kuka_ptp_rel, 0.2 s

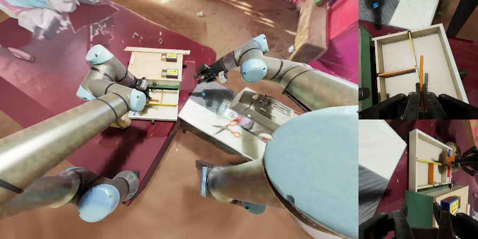R joints 75 -73 103 -110 -46 -14, 589 -130 174, 5 71 -70, 5 70 71, 50. L joints 69 -81 117 -132 -108 -94, 493 165 119, -3 -33 -94, -96 28 -7, 5. Camera 180 -2 680, 30 -3 -95, -3 -100 2

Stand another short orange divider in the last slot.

R: PTP_REL {A1 0.12, A2 0.02, A3 0.11, A4 -0.22, A5 0.02, A6 0.16}
R: GRIP(49.7)
L: PTP_REL {A1 -1.08, A2 1.32, A3 -2.66, A4 2.42, A5 4.17, A6 18.28}
L: GRIP(0.2)
